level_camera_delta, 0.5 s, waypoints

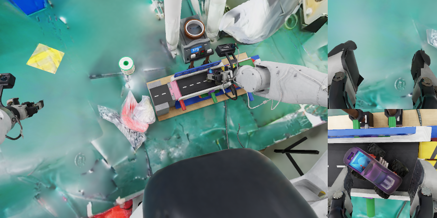R 223 907 354, -37 84 40, 92 26 31, 78. L -457 760 187, -3 87 50, 100 -1 8, 66. Camera 1044, 0 98 22, 100 0 0

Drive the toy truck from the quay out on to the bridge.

R500500500500500500513 L500500500500500500499
